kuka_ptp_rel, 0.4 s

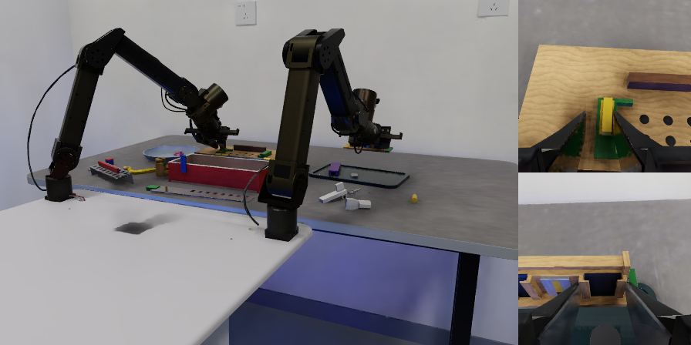R joints -10 105 55 29 -3 -2, 509 -393 108, 90 -12 -41, -13 -99 1, 38. L joints -38 110 72 -14 -28 -32, 423 72 78, 70 3 -71, 6 -100 1, 23. Camera -817 -631 371, 88 40 -26, 41 -91 -1

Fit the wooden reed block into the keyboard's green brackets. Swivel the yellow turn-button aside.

R: GRIP(0.3)
L: PTP_REL {A1 0.25, A2 0.04, A3 0.11, A4 0.11, A5 0.20, A6 0.14}
L: GRIP(24.4)
